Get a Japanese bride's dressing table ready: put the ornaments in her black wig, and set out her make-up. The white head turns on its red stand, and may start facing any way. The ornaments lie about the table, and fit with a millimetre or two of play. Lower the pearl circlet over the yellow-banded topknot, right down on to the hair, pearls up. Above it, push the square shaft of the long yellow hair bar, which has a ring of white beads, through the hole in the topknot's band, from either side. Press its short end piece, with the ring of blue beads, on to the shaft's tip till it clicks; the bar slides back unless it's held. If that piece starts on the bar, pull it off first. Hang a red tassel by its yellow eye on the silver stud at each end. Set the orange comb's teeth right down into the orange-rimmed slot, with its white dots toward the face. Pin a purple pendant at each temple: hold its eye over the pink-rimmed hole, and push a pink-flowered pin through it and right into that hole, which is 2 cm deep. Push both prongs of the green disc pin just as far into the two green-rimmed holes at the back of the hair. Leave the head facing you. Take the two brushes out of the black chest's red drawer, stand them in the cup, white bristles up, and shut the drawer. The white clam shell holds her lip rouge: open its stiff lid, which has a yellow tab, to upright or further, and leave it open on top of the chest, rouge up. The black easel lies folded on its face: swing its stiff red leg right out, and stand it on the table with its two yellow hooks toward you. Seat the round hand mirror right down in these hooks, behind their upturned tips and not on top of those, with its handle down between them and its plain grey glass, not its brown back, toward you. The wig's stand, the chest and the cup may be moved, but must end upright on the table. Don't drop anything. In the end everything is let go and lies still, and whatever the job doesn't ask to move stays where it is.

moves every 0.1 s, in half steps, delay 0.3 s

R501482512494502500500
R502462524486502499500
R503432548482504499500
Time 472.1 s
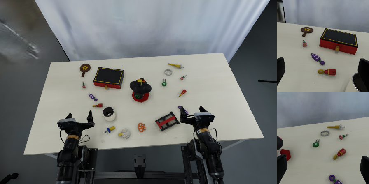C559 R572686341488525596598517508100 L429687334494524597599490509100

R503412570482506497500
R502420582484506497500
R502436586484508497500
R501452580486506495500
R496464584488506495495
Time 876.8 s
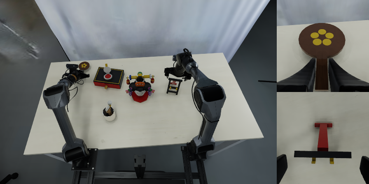C559 R563699398504598520598500479099 L399723434505551586600500494015

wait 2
R492496495499504510500 L508480507502492496490
R485494489497506518500 L517458511505482492490
R475490482496510530500 L525436510505474484490
R475488480496514536500 L540426509505470480490
R483490483496512528500 L534450502501476482490
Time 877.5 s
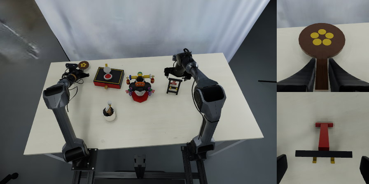C559 R561698398501598520598504478099 L398720435502549587600499499015

R481486487496512530500 L539458493498476478490
R477480486498514534500 L545458485496476474490
R483484489498512528500 L537472484496480478490
R481478491498512530500 L547470483496482474490
R478474493500512532500 L558468478494482470490
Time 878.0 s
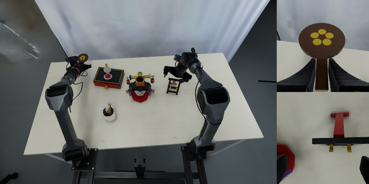C559 R556696395483597519593522471099 L404706437492547588598489515015

R482476495500510528500 L552478477494484474490
R482472495500510528500 L560478474492486469490
R482468497502512530500 L566480470492488467490
R484470497502512528500 L562486470490490469490
R486468499502512530500 L568486469490494469490
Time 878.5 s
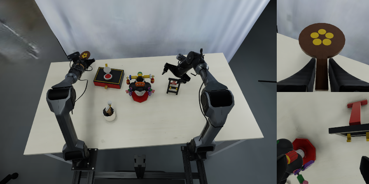C559 R551690393464591521584541463099 L413696434488550586592473528015

R486464503502512530500 L572486467488498467490
R488464505504512528500 L573490465488500469490
R488464501504512528500 L579490463488504469490
R488464499502512530500 L583488462490504469490
R488464501502512530500 L583488462490504469490
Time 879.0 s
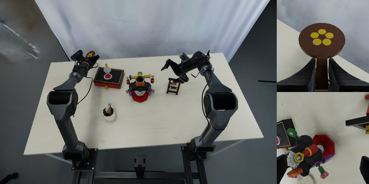C559 R547683393449582526570557457099 L426690429493556583582456537016

R488468501502512530500 L583486462490506469490
R488472497500512530500 L583486460488508471490
R486476495498512532500 L583486458488508471490
R488476495498512532500 L581486455488508471490
R492474497498514530500 L579486455490510471490
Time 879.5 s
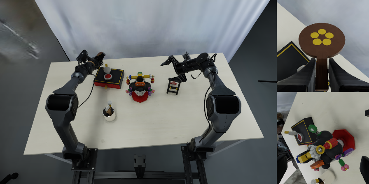C559 R543676392435570531553570453099 L442685422507560580570440539016

R494474500500514530500 L579484455490510471490
R496472500500514530500 L579482455490512473490
R498474502500516530500 L579480453490512473490
R502472504500516530500 L579480451490512473490
R504472504500516530500 L577480451490514473490
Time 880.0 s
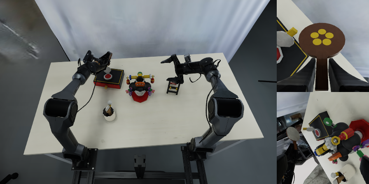C559 R540671391425556536533579448099 L458678414524561576559429539016

R508472507500518528500 L576478449490514475490
R508472507500518528500 L574478449490516475490
R508480507501512518500 L551490463493512483490
R511484509501512516500 L553490463491512481490
R512484507501512516500 L559488460491514479490
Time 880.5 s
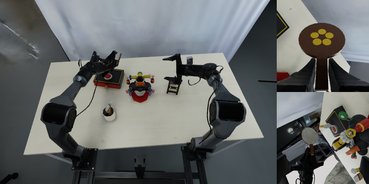C559 R539666390420540544511583445099 L473670406541558570547420538016

R512484507501512518500 L565484454490516477490
R510490507501510512500 L577488457486518473490
R510494507502506506500 L585494462484520471490
R510498505 L570500473486518477490
R510500505 L576502479486518475490
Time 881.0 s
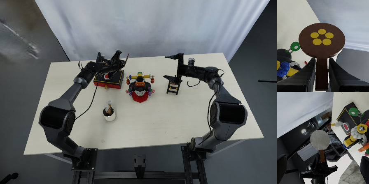C559 R540663391419531550497583444099 L484664399555553564537415538016

R508500505 L583506486482520473490
R506500504 L569510489484516477490
R506500502 L575506485484518475490
R504500502 L577502483484520473490
L567502485486518477490
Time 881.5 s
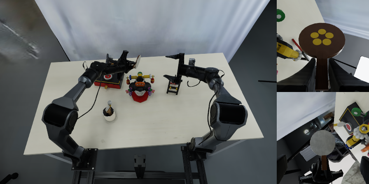C559 R540662391419529551495583445099 L498662394570547554525413543016

L563500482486518477490
L557500484487516479490
L553498486489514479490
L547500487491514481490
L535502488493512487490
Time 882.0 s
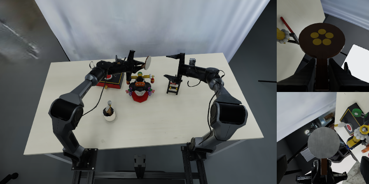C559 R541662391419529551495583445099 L510661393581538543515414549016

L531504490493510489490
L529504490495510490490
L529504490493510489490
L529502488495510490490
L529502488495510490490
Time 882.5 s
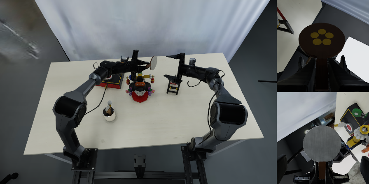C559 R541662391419529551495583445099 L517659392587532538508415552016

L529502488495510490490
L523504492495508492490
L517508491496506496490
L513508493496506498490
L513508493498506498490
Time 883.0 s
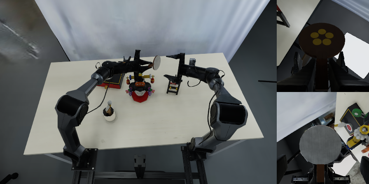C559 R541662391419529551495583445099 L520658391589528535505416553016

L511508493498506498490
L511510493496506498490
L508508495
L506504496
L504500498
hold
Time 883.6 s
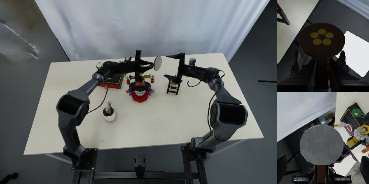C559 R541662392419529551495583445099 L521659390590527533506416554016

hold
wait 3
R485504511
R473508518
R466510524500500502500
R473506518
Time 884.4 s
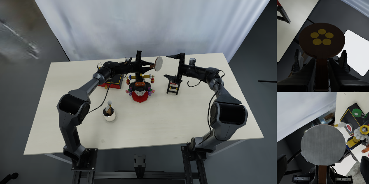C559 R541662392419529552494583445099 L522659390591527532505417555016

R477504516
R477502516
R479502517
R481502513
R483502511
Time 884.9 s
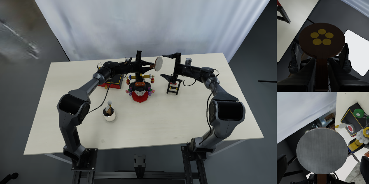C559 R536664395420529552493583444099 L522659390591527532505417555016

R481502513
R481502513
R481502513
R487500509
R492498505
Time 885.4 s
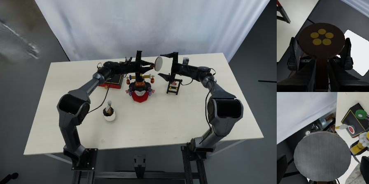C559 R533665397420529552493583444099 L522659390591527532505417555016

R494498504
R494498504
R494496504502498500492
R494496504502498500492
R496498502
hold
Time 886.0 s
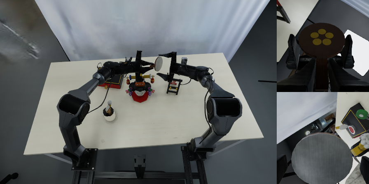C559 R532666398420529552493583444098 L522659390591527532505417555016

hold
hold
R500500500500500500477
R500500500500500500477
R500500500500500500488
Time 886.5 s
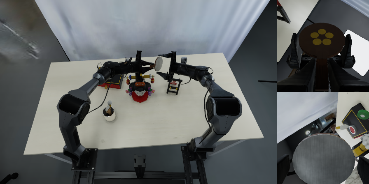C559 R532665398419528552494583445092 L522659390591527532505417555016

R500500500500500500488
R500500500500500500488
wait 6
L500500500500500500505
hold
hold
hold
hold
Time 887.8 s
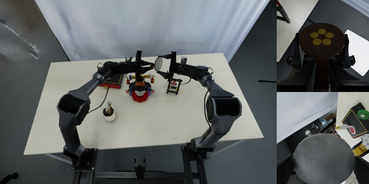C559 R532665398419528552494583445082 L522659390591527532505417555016

L500500500500500500514
hold
L500502498500500500496
L498504498500500500490
R500496498 L498506498
L498504500
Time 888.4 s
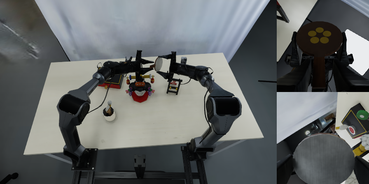C559 R532666398419529552494583445082 L522658390591526532505416555026

L498504500
L498504500
L492502499498498502508
L486502499500498502508
L470496494500498502507
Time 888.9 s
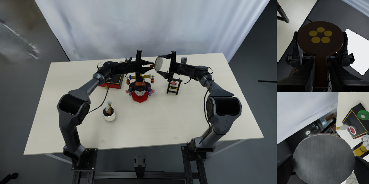C559 R532666399420528552493583445082 L522659390591526532505416554019

L459490487
L451486487
L449488485
L467494488
L482500493
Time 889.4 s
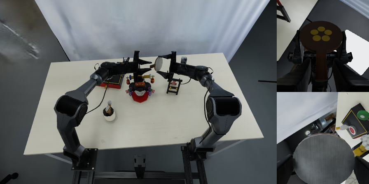C559 R532666398420528552494583445082 L517657388591526533504417555028

L492504495
L496506498
L496504498
R500500496 L496502498
R508506476503504492490
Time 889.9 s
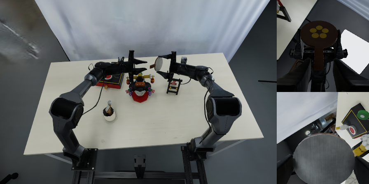C559 R532666398420528552494583445082 L513656387591526533504417555028

R515512459505508484490
R526520442508514474490
R534526436508518470490
R534526442508518470490
R538532442508518472490
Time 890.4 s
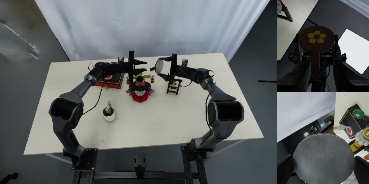C559 R533666393422531554497584446082 L513656387591527532505416554028

R542534443508518470490
R542538441508518470490
R548544447508518468490
R551550451508518466490
R547544463508516470490
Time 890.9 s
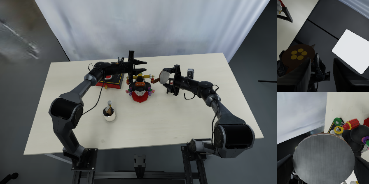C559 R539671378435542564508587451082 L513656387591527532505416554028

R549552485504514464490
R552562504503514458490
R555568522501514452490
R556570534500514448490
R554568538498510446490
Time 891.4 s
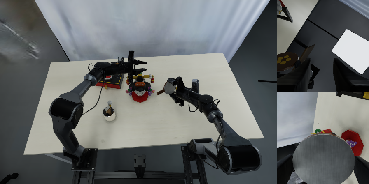C559 R548682368452552571525585454082 L513656387591527532505416554028

R554564538500508446490
R551552540504506448490
R547544541506506448490
R545536541508502446490
R543530539510500445490
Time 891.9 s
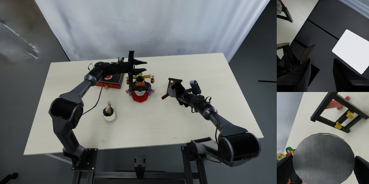C559 R557695373476565572550572452082 L513656387591527532505416554028

R539522541512500445490
R535516542514500447490
R529508544515496449490
R523500544519494449490
R515494545521490449490
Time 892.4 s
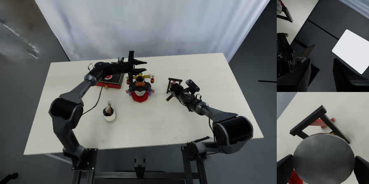C559 R563704378497568573573551455082 L513656387591527532505416554028

R509490545523490449490
R503484544523488449490
R497480544525486452490
R491478541525486458490
R490476535525488464490
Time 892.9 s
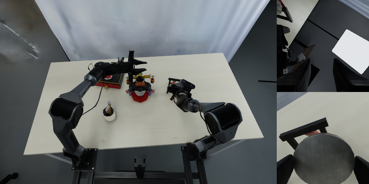C559 R565706384512559580590528466082 L513656387591527532505416554028

R488476531522490469490
R490478527520494477490
R490478525517494481490
R488478523517492481490
R486478523519492479490
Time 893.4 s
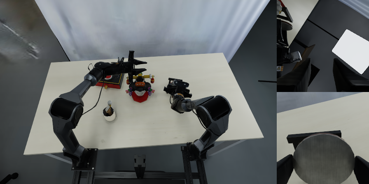C559 R563705388516549586597510476082 L513656387591527532505416554028

R491480521517494485490
R495480518513498491490
R497482514510498495490
R499482514510500495490
R499484512510500497490
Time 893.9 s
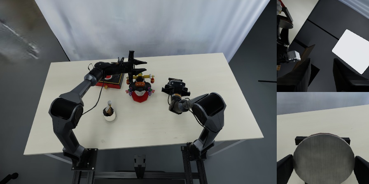C559 R561705390516542589598502482081 L513656387591527532505416554028

R499484512510500497490
R499486510508500499490
R499492508
R500496504
hold
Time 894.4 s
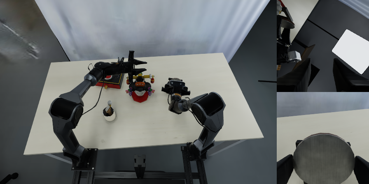C559 R561703391516539590598500482081 L513656387591527532505416554028

hold
hold
R501504508504502498490
R503506514508502495490
R503506518510502495490
R503504516510502495490
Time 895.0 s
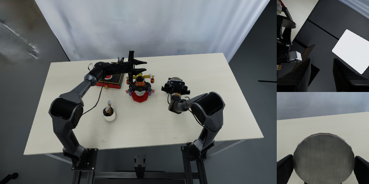C559 R561702392516538591598500483081 L513656387591527532505416554028

R503504516508500497490
R505504516
R507504517
R509502513
R508502507
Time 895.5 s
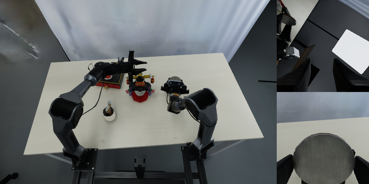C559 R561704395517532593598497482081 L513656387591527532505416554028

R508500503
R508500501
R508500501
R506500500
R506500500
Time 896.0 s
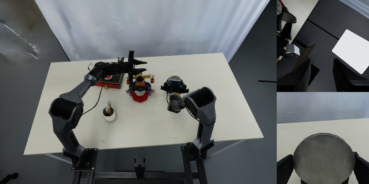C559 R561705397517531593598497483081 L513656387591527532505416554028

R504500500
hold
hold
hold
hold
R500504498
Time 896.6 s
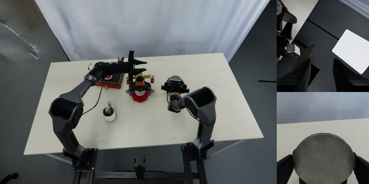C559 R562705397518531593598498482081 L513656387591527532505416554028

R500508496
R500512496
R498518494
R498516494
R497518492
R495520490
R495518490
R495516488
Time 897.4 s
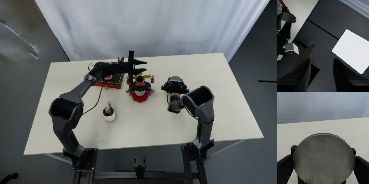C559 R562707397519530593598498481081 L513656387591527532505416554028

R495516488
R495514490
R495510492
R497510490
R497510490
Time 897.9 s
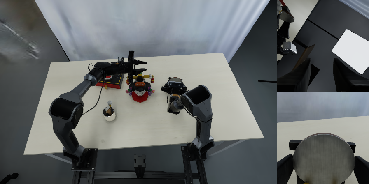C559 R563708397519530594598498480081 L513656387591527532505416554028

R495510490
R495510490
R497510492
R498510494
R500510496
R500508496
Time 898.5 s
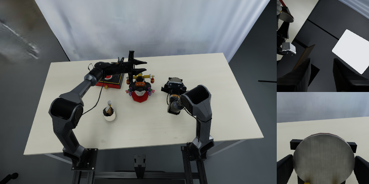C559 R562708396518529594598498481081 L513656387591527532505416554028

R500508496
R500508496
R500508496
R500508498
R500500500500500500490
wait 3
R500500500500500500505
hold
R500502500500500500514
R500502500500500500505
R498496494500500500506
R497488490
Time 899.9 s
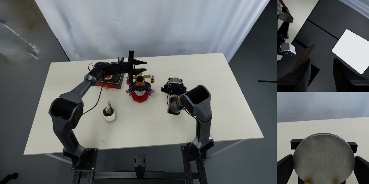C559 R562709396518529594598498482084 L513656387591527532505416554028

R494478472504500500505
R493466457
R494450447506504502500
R494438445506504500500
R497438454504504500500
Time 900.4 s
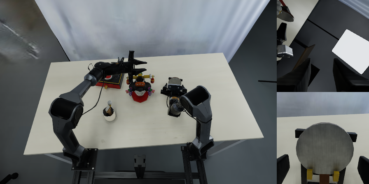C559 R560709390516532593599497484094 L513656387591527532505416554028

R499446460
R500464476
R503478490
R502486500
R502488502
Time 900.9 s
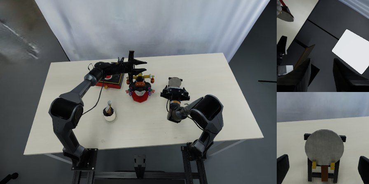C559 R559699381517531594598498482094 L513656387591527532505416554028

R502488502
R502488502
R502490504
R502492504
R500494504
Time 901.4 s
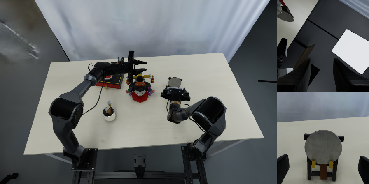C559 R559699380518531593598498482094 L513656387591527532505416554028

R500494502
R500494502
R500494502
R500496502
R500496502
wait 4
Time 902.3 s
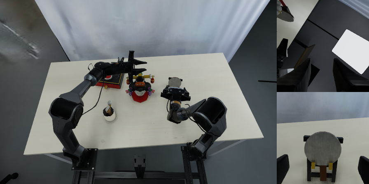C559 R559698380518530594598498482094 L513656387591527532505416554028

hold
hold
hold
hold
hold
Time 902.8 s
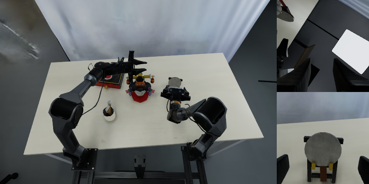C559 R559698380518530594598498482094 L513656387591527532505416554028

hold
hold
hold
hold
hold
